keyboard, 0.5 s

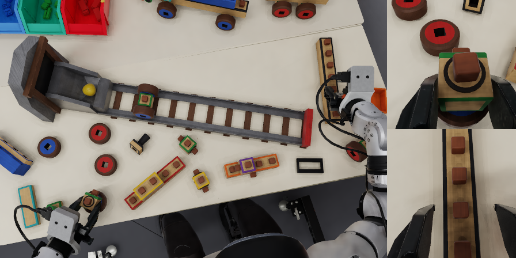R 349 767 284, -1 71 70, 100 1 1, 48. L -227 760 15, 34 51 79, 92 -2 -38, 31. Camera 822, 0 97 23, 100 0 0

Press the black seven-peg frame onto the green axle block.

R> d1 f9 w11 i1 x1 L> x31
